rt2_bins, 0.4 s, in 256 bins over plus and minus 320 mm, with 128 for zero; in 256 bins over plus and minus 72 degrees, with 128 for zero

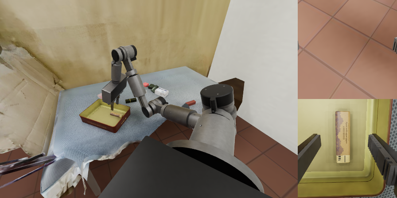R 568 -437 82, 26 -3 -96, 18 -98 8, 46. L 589 396 -228, 73 2 -69, 2 -100 -1, 92. Base. Head -59 35. Camera 109 -47 536, 42 -70 -58, -86 -52 0

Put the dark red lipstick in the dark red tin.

0 128 128 130 128 124 128 123 128 128 128 128 128 128 0 128 128 128 128 128
